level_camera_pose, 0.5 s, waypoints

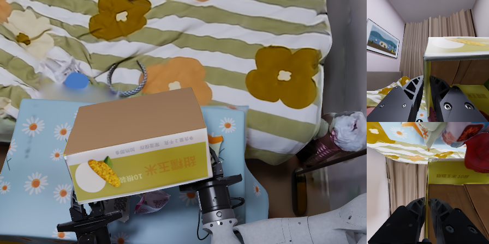R 50 832 229, -18 9 98, -98 0 -18, 9. L -235 806 140, -20 -40 89, 98 -2 22, 9. Camera 1037, 0 94 34, 100 0 0
R512708307482509598402500482009 L441701285480460589598498522009

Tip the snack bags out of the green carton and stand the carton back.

R513693308484516598401500484000 L440685286479466592598499521000
